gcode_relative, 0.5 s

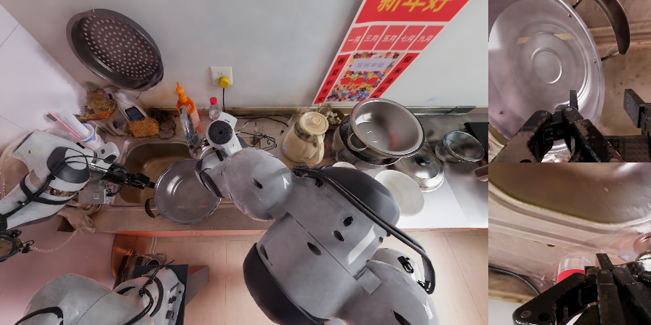R 584 98 89, 47 13 -88, -34 94 -4, 0. L 354 361 132, -3 -43 -90, 8 90 -43, 51. Camera 131 4 825, 42 -2 -91, -2 -100 2

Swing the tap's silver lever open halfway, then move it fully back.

T1 G91 G1 X14.9 Y4.5 Z-17.9 A-2.1 B0.8 C1.7 S0.5
T2 G91 G1 X0.0 Y0.0 Z0.0 A0.0 B0.0 C0.0 S50.4
